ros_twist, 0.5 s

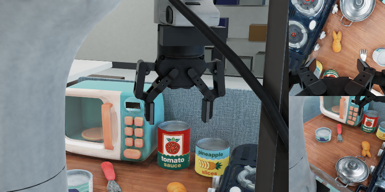R 313 -77 139, 0 1 -100, -51 86 1, 85. Camera -272 -252 332, 90 36 -24, 37 -93 0

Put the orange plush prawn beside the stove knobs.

twist: {linear: {x: 0.000, y: 0.000, z: 0.000}, angular: {x: 0.00, y: 0.00, z: 0.00}}
gripper: {position: 0.085}
